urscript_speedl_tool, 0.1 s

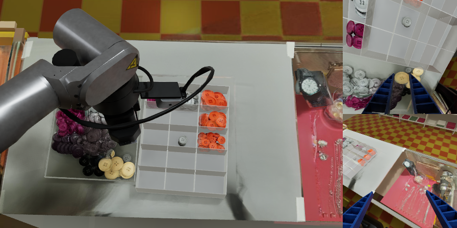R 420 665 141, -36 61 71, 89 1 45, 102. L -82 815 269, 9 99 -14, 25 -16 -95, 28. Camera 888, 0 93 36, 100 0 0

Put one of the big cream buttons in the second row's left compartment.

speedl(in_tool([0.000, 0.000, 0.000, 0.00, 0.00, 0.00]), a=5) # right
rq_move(0) # right
speedl(in_tool([0.094, -0.039, -0.001, 0.39, 0.25, -1.17]), a=5) # left
rq_move(212) # left
